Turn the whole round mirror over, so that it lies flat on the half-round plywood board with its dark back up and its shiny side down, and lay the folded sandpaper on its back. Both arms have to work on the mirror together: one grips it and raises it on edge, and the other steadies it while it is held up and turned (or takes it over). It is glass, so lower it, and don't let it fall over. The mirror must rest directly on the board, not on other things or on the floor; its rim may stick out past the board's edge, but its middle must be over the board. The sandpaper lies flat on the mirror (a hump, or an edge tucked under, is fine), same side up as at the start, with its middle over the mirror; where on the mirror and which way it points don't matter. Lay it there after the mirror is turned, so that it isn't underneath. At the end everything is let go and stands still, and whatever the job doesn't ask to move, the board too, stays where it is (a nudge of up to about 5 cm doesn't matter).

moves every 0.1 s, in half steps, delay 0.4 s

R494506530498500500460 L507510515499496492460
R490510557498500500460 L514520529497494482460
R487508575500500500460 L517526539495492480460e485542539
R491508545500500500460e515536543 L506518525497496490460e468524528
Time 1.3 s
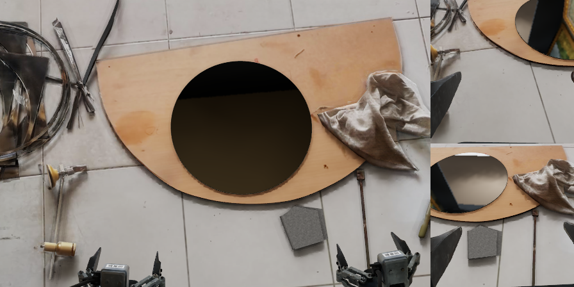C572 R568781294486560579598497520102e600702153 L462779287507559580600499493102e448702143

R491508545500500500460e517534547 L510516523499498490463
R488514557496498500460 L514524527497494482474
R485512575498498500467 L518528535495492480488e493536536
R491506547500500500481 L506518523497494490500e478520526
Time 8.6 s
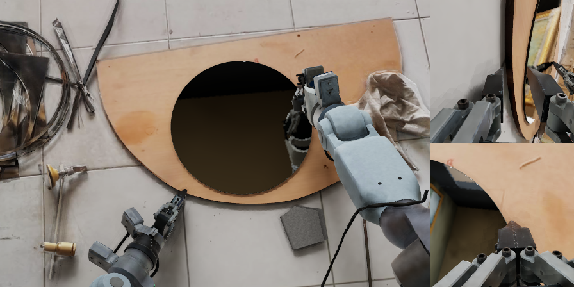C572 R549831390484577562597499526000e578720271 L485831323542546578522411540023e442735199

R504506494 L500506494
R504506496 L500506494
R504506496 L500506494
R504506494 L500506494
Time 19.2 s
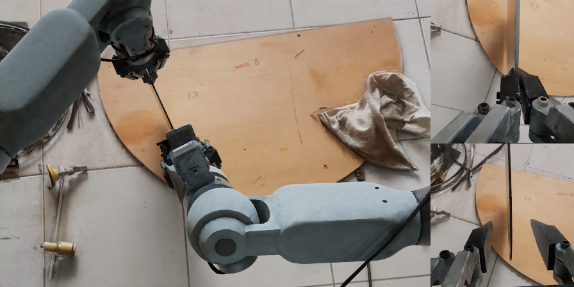C572 R485754330477576561590493543042e593699286 L473754356505600503591494542003e416673281

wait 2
R495516514500500500493
R490528523500500500493
R492532526500502500495
R497522512
R497520508500500498493
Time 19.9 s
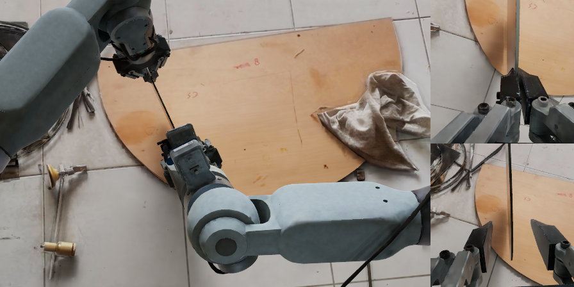C572 R485754330477576561590493543041e593699286 L473753356506600503591493542003e416673281

R495520510500500498493e491492507
R495522510500500500495e491490509
R497516512
R497516510
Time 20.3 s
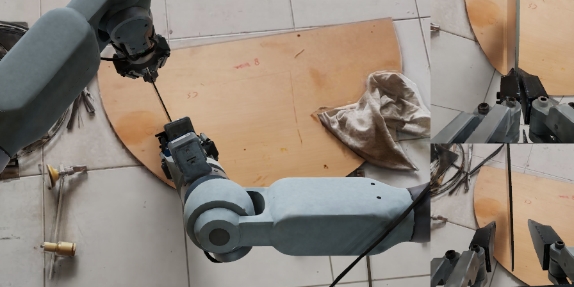C572 R483758334477575562591493542035e592700287 L473753356506600503591493542003e416673281

R497514510
R495514508
R498512506
R498508502498500498471
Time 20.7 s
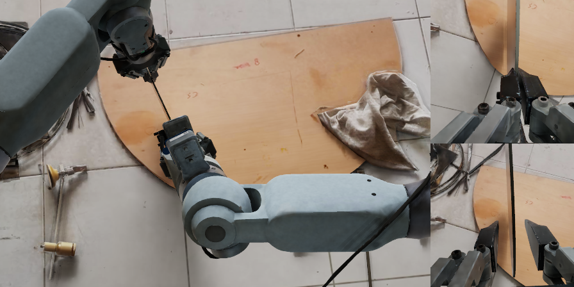C572 R483761336477575562591493542029e591699288 L473753356506600503591493542003e416673281

R498506500498500498471
R498502500500500500482
hold
hold
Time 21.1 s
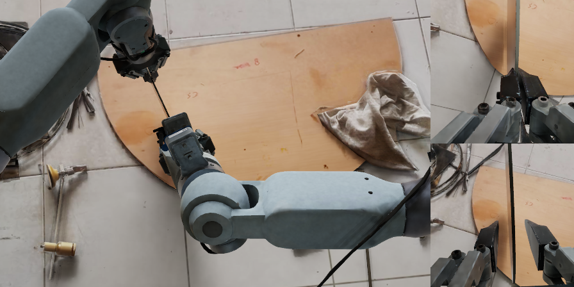C572 R482763338477575562591493542024e590699288 L473753356506600503591493542003e416673281

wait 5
R498504500 L502504500
R500508500 L502508500
R500506498 L502506498500500500528
R500504496 L504506496500500500528
L500506496500500500522
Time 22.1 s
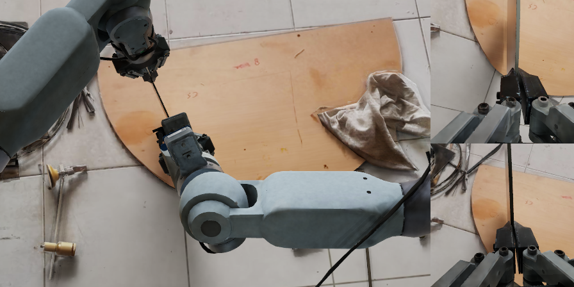C572 R482763338478576562591493542003e590699288 L473753356506600503591493541003e416673281

R500496504 L498506496498500502507
R500496504 L494508496
R500496504 L494508496
R500496504 L494508496
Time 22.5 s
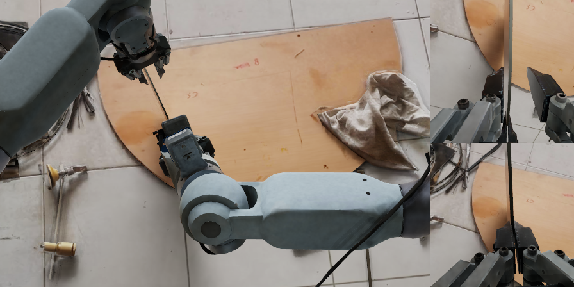C572 R482765337478576561591493542003e590699288 L474753357507600504590492542026e416673281

R500496504 L494506496
R500496502 L496492496500500498516
L496480498502500494516
R511494519491510507498 L500452500507500486521
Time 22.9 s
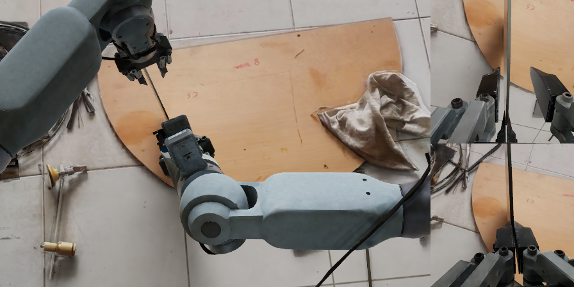C572 R482765337478576561591493542003e590699288 L474753357506600504590493542030e417673281

R521490536483520515498 L502428500509502481513
R521492536487518511498 L502442504509502485508
R520494530491516509498 L483470487515504489500
R518498523487518513498 L460484467521508491500
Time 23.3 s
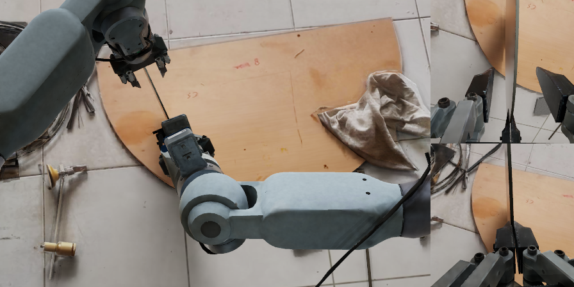C572 R482765338478576560591494541003e590699288 L472751356509600504590490542045e414673279

R520500526485518513498 L449482462521510493500
R520502524487518513498 L463492455519510493500
R523502520487520513498 L464502449521510493500
R523504518487520513498 L456510443518510495500e439482399
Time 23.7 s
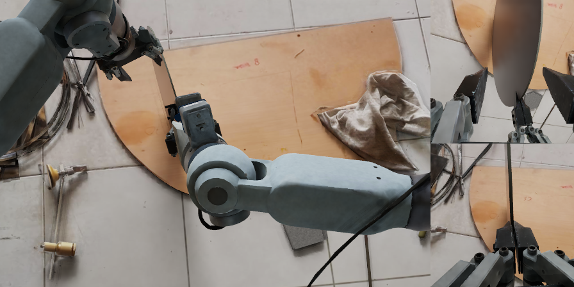C572 R485763344478580556595506530003e592699287 L469742355518597513589478539055e405673271

R513504511491512507498 L481506463510506497500e466482441
R513506509493512508498 L483512461508504497500
R518508507491518511498 L475518452512506495500
R524508508489520513498e519502491 L454526441512506497500
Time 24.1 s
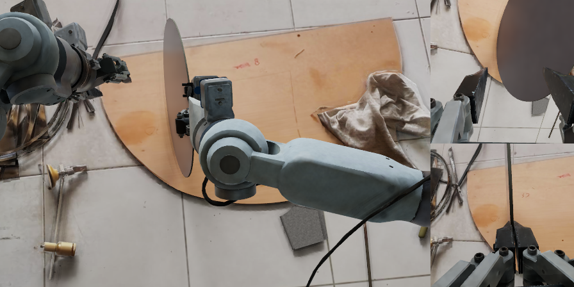C572 R489762349477583552597517516003e594700286 L458741347523593527590469530055e391672253

R516506503493512508498e514496497 L483514461508506497500
R516508501493512510498 L485516461506504496500
R520510497493518514498 L477520454510506495500
R524510498493520516498 L460532441510504497500
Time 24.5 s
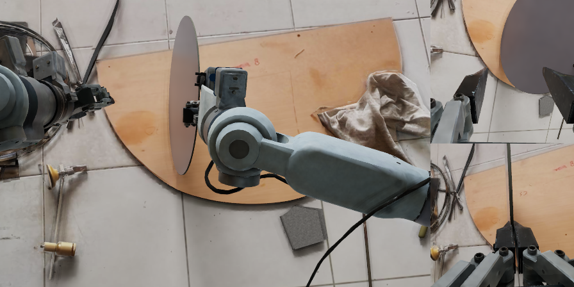C572 R492762351477584550597524504003e596701284 L451744339527590534590464524055e384668238

R510508495495510510498 L481524459
R513510491495510510498 L487524459504504498500
R517514487495516514498 L479524454510504497500
R523516486495520518498 L465540435508504497500
